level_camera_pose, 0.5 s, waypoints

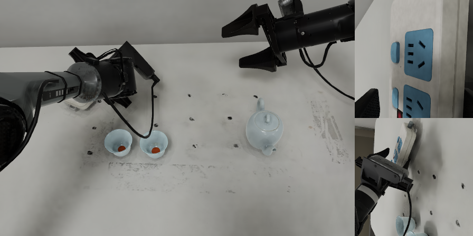R 115 386 446, -87 45 19, 48 87 13, 100. L -200 498 466, -43 67 61, 62 71 -33, 64. Camera 533, -1 82 58, 100 1 0
R529597362413545519548587513100 L450624367457567561562571467064

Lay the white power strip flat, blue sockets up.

L455618363457567561561571465043
